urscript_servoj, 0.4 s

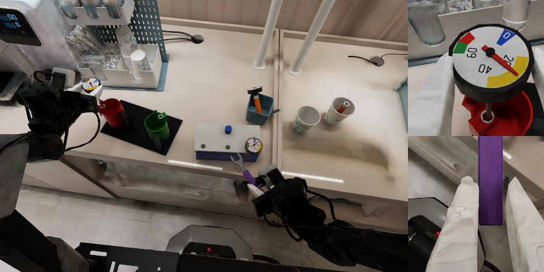R joints 47 98 -26 -29 -10 5, 264 -95 107, 58 41 -71, 57 -82 0, 16. L joints 14 107 -46 -43 -16 8, 471 398 212, 93 -5 -37, -7 -100 -5, 50. Camera 69 30 762, 45 4 -89, 10 -100 0
servoj([0.8171, 1.7186, -0.4535, -0.5132, -0.1789, 0.0865]) # right
rq_move(213) # right
servoj([0.2468, 1.8661, -0.8086, -0.7438, -0.2879, 0.1375]) # left
rq_move(125) # left

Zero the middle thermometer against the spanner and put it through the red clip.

rq_move(255) # right
servoj([0.2487, 1.8824, -0.7735, -0.7988, -0.2886, 0.1388]) # left
rq_move(233) # left
